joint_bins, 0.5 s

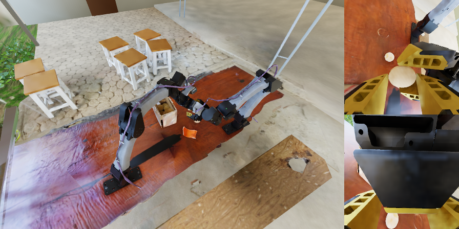R joints 89 77 41 -6 68 5, 157 -108 186, 93 27 -25, 36 -76 54, 69. L joints -63 124 121 -56 31 2, 166 -105 195, -26 -63 -73, -90 -12 42, 50. Camera -278 237 806, 56 -27 -79, -44 -90 0

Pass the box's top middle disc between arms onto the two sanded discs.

128 128 129 128 129 129 175 128 128 128 128 128 128 131
